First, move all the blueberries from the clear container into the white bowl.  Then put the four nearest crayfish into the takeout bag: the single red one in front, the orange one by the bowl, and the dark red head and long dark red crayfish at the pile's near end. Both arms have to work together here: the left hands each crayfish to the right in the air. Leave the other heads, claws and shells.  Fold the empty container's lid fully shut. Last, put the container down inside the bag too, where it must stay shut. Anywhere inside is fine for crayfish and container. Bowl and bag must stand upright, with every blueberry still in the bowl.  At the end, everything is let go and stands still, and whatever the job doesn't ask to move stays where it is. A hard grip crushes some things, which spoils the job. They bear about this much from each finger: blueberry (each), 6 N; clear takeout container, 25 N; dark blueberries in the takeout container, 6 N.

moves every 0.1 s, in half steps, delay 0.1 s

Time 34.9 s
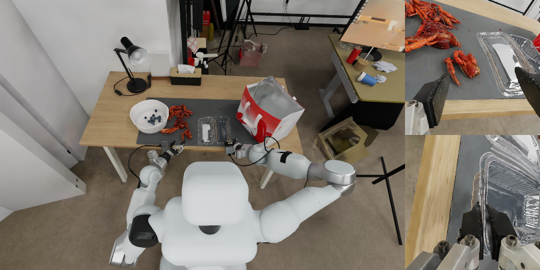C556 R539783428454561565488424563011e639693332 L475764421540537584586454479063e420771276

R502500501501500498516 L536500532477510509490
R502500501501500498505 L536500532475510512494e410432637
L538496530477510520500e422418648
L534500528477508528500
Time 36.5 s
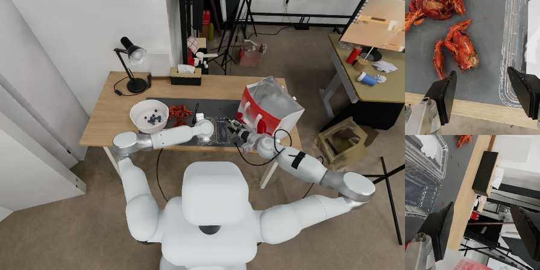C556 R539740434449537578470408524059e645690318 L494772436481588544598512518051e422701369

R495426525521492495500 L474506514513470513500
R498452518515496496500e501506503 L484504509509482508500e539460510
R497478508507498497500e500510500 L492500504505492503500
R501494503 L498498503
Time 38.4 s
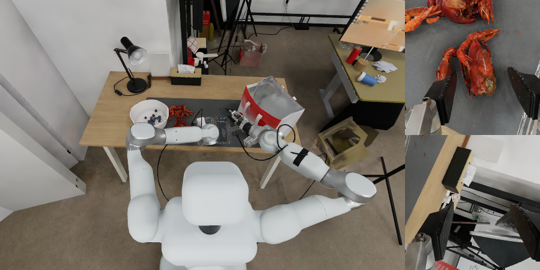C556 R537723439445525580466406505059e645690318 L486784443463581546590518541046e437690374

L497502501500500500460
L497502501500500500474
L501486496500500500474
L504472493500500500474
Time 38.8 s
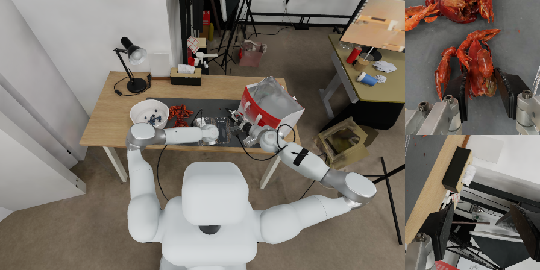C556 R537723439445525580466406505059e645690318 L486784444463581546590518541027e436689374

L518440491501510496490
L528420490502518494490
L540412501506532487490
L553416507507546483490
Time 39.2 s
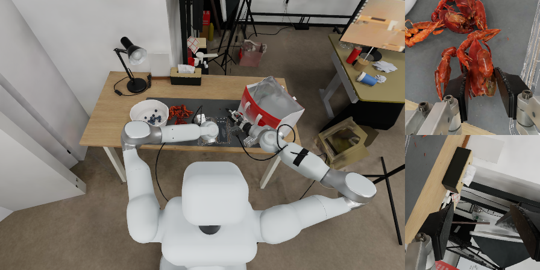C556 R537723439445525580466406505059e645690318 L490772442470581550594515532027e432684372

L555416511507554483490
L564414512510558482490
L567414509511560481490
L568414507511560481490
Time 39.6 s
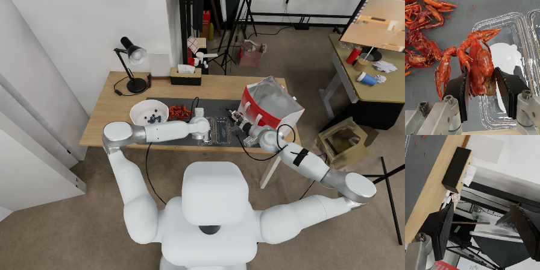C556 R537723439445525580466406505059e645690318 L503756445504580560600501492027e418677365

L565416508511556483490
L564420509510554485490e467500478
L558428510509548487490e483496486
L550432512508542488490
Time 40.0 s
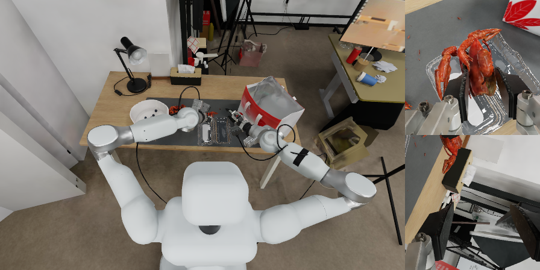C556 R537723439445525580466406505059e645690318 L519740445538574556587492451027e409675359

L544442510508536491490
L538446511507530493490
L528464509503522495490e516462498
L519474508503514495490e518452495
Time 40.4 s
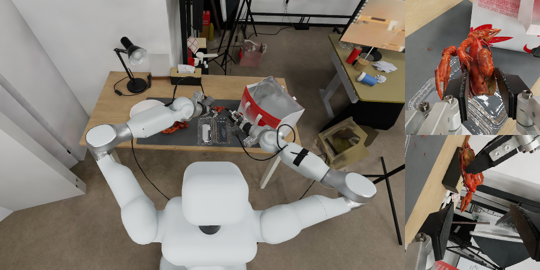C556 R537723439445525580466406505059e645690318 L529729446557568546570490429027e409673358

L502490508
L497500505
hold
hold
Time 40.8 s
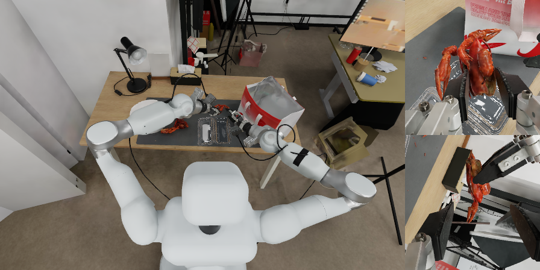C556 R537723439445525580466406505059e645690318 L530727446559567544567490426026e411668358

hold
R491504513
R482510527
R466518547 Le511468495
R458524563 Le513460492
R463522555 L494500501
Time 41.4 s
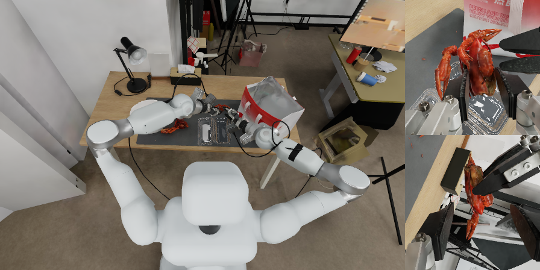C556 R532726446444524579466406505059e642689326 L530727446560567544567489426026e412666358

R477516542
R489506524498500499460
R495500511498500499460 Le516460491
R499496504501500498460 Le516460491
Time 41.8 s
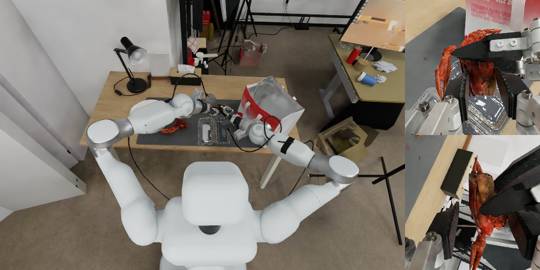C556 R527729453444526579466406506049e637689335 L530727447559567545567490426026e412664357

R501498503501500498470e500510500
R502500501500502500470e501510498 L500498500500498500519
R502500501500502500470 L498498499500500500519
L501498498500500500517
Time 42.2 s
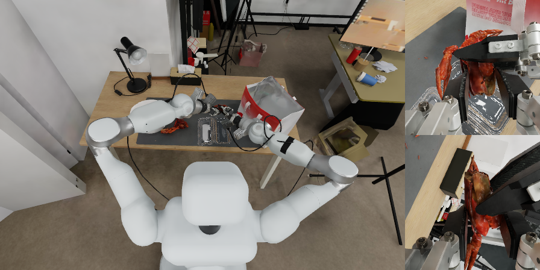C556 R527729453445526579465406506031e637690335 L530727447559567545567490426033e414660356

R498496499 L500502500500500500506e508482496
L492494494e502476489
L482484488
R513490502495502504490 L464460475
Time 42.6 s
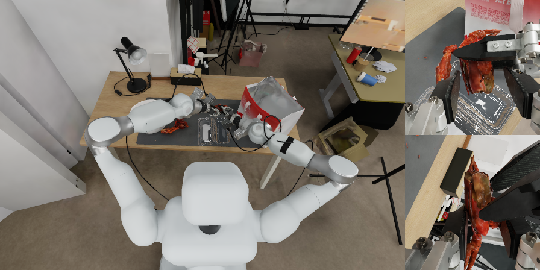C556 R527728453445526579465406506031e638690334 L529726446559567545567490426044e413657354

R525480502489504505490 L447446464
R558452507480512508490 L421436464509506497500
R581430509471518514490 L405438462518514495500e416494410
R604410514466524518490 L404462474521516495500e422508419
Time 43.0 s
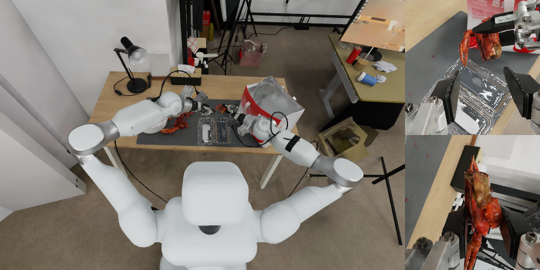C556 R535724453448534578471407521031e639688331 L516715439562564545564493423044e403655344

R613408515460526516490 L414478485522516496500
R620408518457532517490 L410518495517518497500
R624410521457538517490e494482508 L404544503514518500500
R616426521458540515490e486480524 L397574513509514504500
